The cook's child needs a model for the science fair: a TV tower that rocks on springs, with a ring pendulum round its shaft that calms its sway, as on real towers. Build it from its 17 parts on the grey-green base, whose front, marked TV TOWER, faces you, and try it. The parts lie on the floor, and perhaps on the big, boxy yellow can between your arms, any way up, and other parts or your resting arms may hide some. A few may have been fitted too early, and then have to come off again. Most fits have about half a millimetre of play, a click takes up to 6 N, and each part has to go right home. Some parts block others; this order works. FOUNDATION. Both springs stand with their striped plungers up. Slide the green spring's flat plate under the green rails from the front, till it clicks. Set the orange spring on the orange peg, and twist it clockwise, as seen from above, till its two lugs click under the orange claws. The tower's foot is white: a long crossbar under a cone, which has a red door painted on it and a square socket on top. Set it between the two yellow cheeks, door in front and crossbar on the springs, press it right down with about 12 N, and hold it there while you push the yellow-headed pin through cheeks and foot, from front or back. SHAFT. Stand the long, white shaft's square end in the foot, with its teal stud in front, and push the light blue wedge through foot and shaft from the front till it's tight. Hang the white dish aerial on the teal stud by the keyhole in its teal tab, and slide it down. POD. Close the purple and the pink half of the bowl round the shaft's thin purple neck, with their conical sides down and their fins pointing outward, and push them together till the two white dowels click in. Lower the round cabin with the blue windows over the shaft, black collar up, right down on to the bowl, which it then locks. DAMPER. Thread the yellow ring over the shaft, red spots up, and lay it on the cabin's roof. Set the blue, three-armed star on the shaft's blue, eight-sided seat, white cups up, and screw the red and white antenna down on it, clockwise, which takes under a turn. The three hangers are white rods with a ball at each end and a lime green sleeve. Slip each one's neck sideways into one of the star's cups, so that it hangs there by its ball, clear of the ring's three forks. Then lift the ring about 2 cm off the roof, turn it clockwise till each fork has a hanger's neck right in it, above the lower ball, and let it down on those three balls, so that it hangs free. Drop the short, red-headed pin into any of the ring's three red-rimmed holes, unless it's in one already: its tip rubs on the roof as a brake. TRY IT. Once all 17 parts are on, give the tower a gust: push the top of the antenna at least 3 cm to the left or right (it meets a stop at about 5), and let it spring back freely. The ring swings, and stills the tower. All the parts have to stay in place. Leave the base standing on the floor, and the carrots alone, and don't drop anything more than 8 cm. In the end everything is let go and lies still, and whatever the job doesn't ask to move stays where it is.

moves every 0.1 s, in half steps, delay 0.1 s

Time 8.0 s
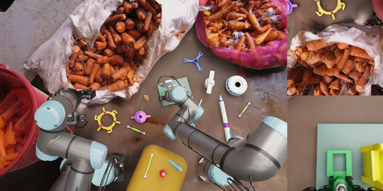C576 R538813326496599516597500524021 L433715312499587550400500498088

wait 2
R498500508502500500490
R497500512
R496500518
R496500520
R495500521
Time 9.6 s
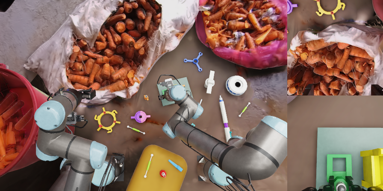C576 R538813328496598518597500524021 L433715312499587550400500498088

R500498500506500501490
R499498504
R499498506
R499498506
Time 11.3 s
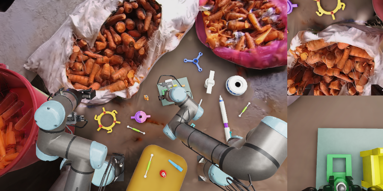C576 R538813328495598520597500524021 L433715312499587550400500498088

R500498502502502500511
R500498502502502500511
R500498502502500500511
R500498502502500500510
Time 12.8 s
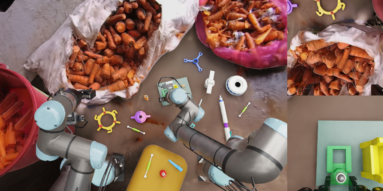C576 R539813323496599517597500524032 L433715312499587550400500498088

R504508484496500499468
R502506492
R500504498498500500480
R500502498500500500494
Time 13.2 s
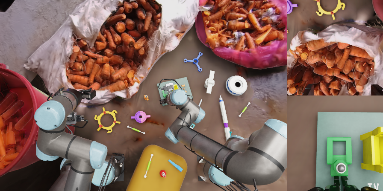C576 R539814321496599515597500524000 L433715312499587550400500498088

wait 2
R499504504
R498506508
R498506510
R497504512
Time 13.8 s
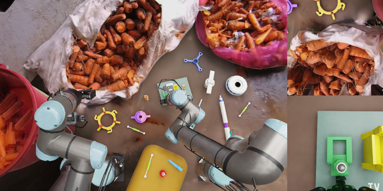C576 R539814321496599515597500524000 L433715312499587550400500498088

R497500514
R497500514
R497498514
R497498514
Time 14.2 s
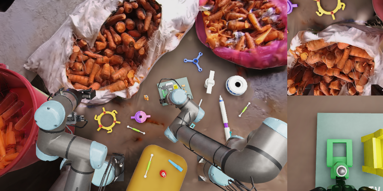C576 R539815323496599515597500524000 L433715312499587550400500498088

R498498510
R498500508
R499500504
hold
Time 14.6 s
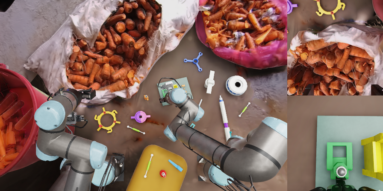C576 R539815324496599515597500524000 L433715312499587550400500498088

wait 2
R499500504
R498498508
R498498510
R499498512
R500498510
R500500508
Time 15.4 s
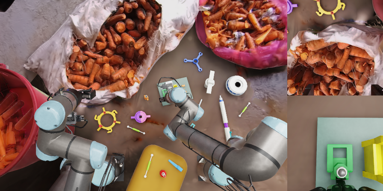C576 R538814325496599515597500524000 L433715312499587550400500498088

R501500504
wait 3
R500498502
R499498504
R500494502
R502490500
R499490504
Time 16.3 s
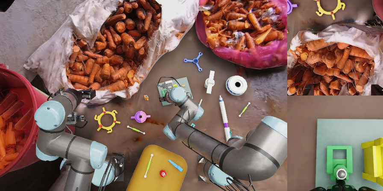C576 R538814325496599515597500524000 L433715312499587550400500498088

R499490506
R498492510
R497494512
R497494512
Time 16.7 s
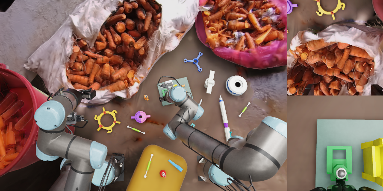C576 R538814325496599515597500524000 L433715312499587550400500498088

R497496514
R497496512
R498498508
R499498506
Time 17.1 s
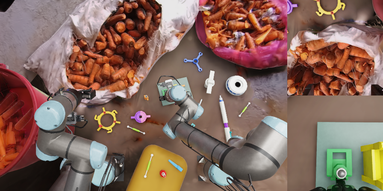C576 R538813326496599515597500524000 L433715312499587550400500498088

R499498504
R499498504
R499498504
hold
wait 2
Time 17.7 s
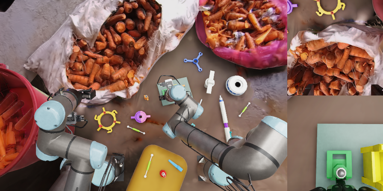C576 R538813327496599515597500524000 L433715312499587550400500498088

hold
R500498502
R499498506
R498500508
R498500508
R499500506
hold
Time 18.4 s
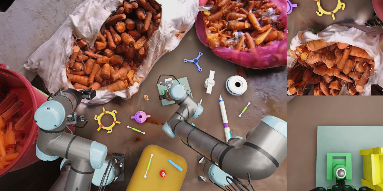C576 R538813328496599516597500524000 L433715312499587550400500498088

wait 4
R500500502
R499500504
R499500506
R499500506
R499502504
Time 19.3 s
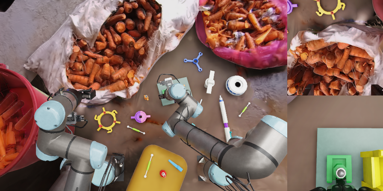C576 R537813329496599516597500524000 L433715312499587550400500498088

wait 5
R501488488
R503478476
R493444468
R482414461498498500500
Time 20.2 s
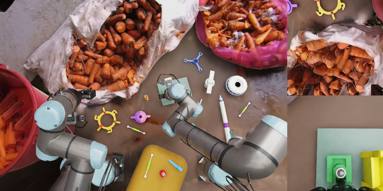C576 R538811328496599515597500524000 L433715312499587550400500498088

R439414472493482496514
R397422483487464493510
R351448497481442492538
R320474509476426488538
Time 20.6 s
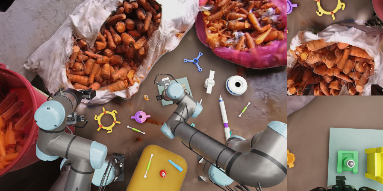C576 R530802325497599512595499532010 L433715312499587550400500498088

R328492510478428489528
R346502512480434489526
R392506508485454493516
R431504505491470496500
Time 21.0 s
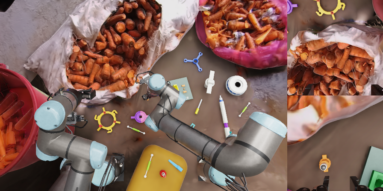C576 R510800327499600502581499558038 L433715312499587550400500498088

R461504501494484499500
R480502498496492499500
R490502498
R495502497
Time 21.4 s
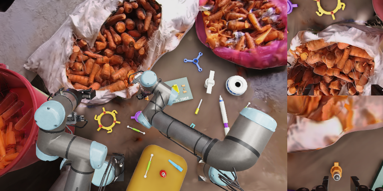C576 R505801327500600500577500563038 L433715312499587550400500498088

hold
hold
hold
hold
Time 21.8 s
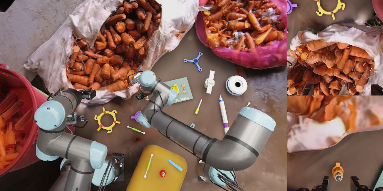C576 R505801327500600499577500564038 L433715312499587550400500498088

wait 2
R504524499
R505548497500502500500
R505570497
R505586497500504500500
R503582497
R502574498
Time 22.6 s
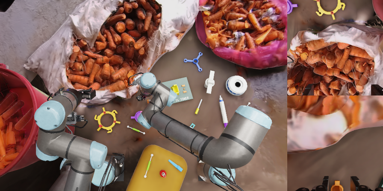C576 R505809326500600499578500563038 L433715312499587550400500498088

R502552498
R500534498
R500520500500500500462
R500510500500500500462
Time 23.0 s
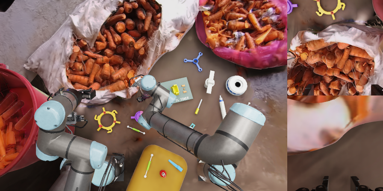C576 R505815326500600499578500562038 L433715312499587550400500498088

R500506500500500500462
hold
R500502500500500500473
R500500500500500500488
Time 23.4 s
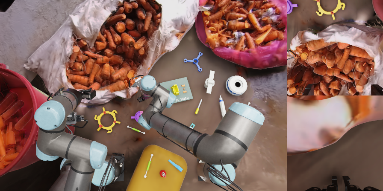C576 R505816326500600499578500562000 L433715312499587550400500498088

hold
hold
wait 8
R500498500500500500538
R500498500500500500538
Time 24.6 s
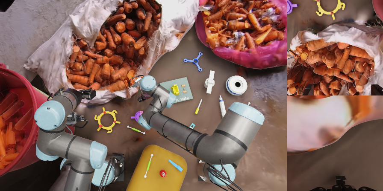C576 R506816326500600499578500562000 L433715312499587550400500498088

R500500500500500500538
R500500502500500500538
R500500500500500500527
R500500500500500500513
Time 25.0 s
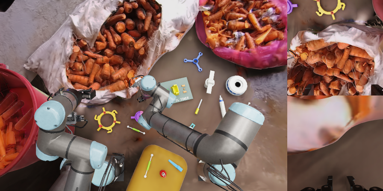C576 R505816326500600499578500562038 L433715312499587550400500498088

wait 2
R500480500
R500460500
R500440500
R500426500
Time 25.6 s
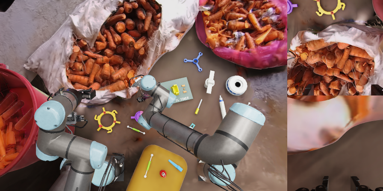C576 R505813326500600499578500562038 L433715312499587550400500498088

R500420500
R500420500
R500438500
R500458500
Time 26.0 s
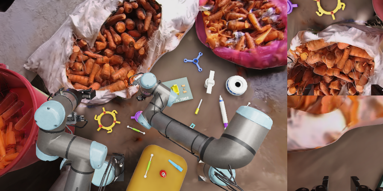C576 R505804326500600499578500562038 L433715312499587550400500498088

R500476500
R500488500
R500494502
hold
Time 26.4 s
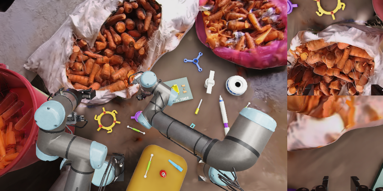C576 R506801326500600499578500562038 L433715312499587550400500498088

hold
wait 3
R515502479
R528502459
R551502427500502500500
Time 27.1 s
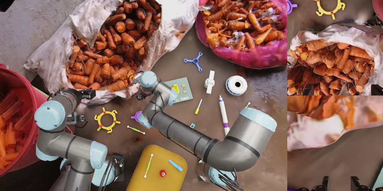C576 R506801325500600499578500562038 L433715312499587550400500498088

R567500402502504500500
R567500402
R563500410
R546500434
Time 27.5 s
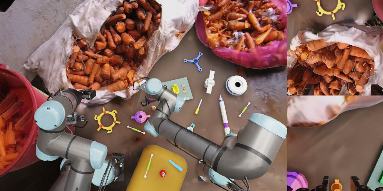C576 R514801315500600500579500561038 L433715312499587550400500498088

R530500458
R515500477
R507500487
R503500495
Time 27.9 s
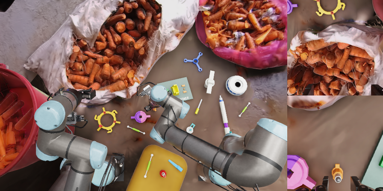C576 R517801310500600500579500561038 L433715312499587550400500498088

hold
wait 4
R500526500500502500500
R500550498
R501572496498504500500
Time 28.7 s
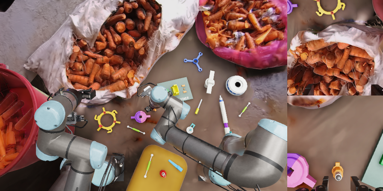C576 R517802310500600500580500561038 L433715312499587550400500498088

R503588495
R503582497
R503574497
R502554498
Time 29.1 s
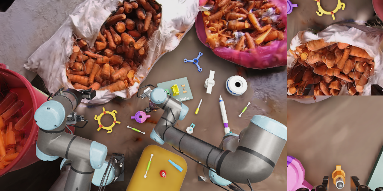C576 R517811309500600500580500560038 L433715312499587550400500498088

R502534498
R502520498500502500462
R502512498500502500462
R502506498500502500462
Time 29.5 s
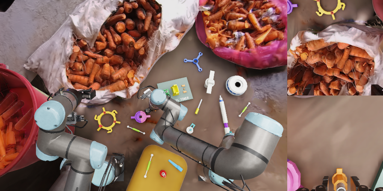C576 R517815309500600500580500559038 L433715312499587550400500498088

R502504498
R502502500500500500473
R502500498500500498479
R502500498500500498479
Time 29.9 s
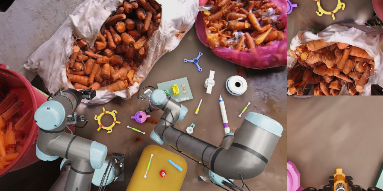C576 R517815309500600500581500559021 L433715312499587550400500498088

R502500498500500498479
R502472498
R502444498
R518412510503486495490
R532388522506474491490
R568382546497450487490
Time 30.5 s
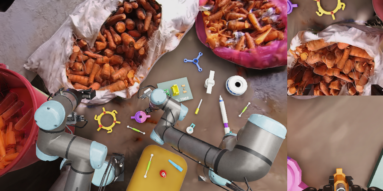C576 R519809309501600501579498561021 L433715312499587550400500498088

R601384570487430485490
R630392587479418485490
R650400597472412488490
R667418597480408498490
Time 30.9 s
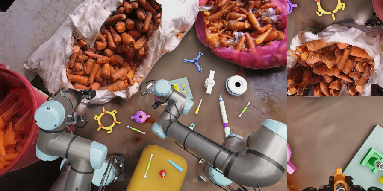C576 R531796318509600497559498581021 L433715312499587550400500498088

R677434595490406506490
R679474596499408524490
R675510599504410538490
R643562592506420528490
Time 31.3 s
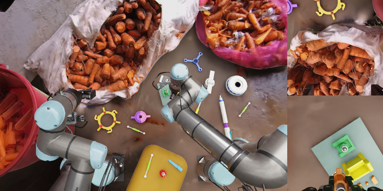C576 R551790330505600495524504597021 L433715312499587550400500498088

R610600584511432515490
R573612559509452506490
R543612538508470500490
R524582522504484499490
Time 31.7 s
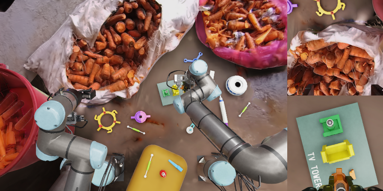C576 R564801339499600499497501600021 L433715312499587550400500498088

R512554511502492498490
R507530506
R504514501
R502506500
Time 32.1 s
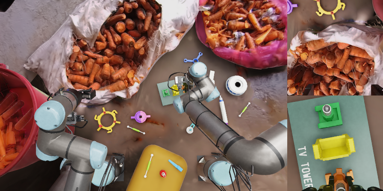C576 R565808341499600500494500600021 L433715312499587550400500498088

hold
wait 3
R502506500
R503514503
R503518503
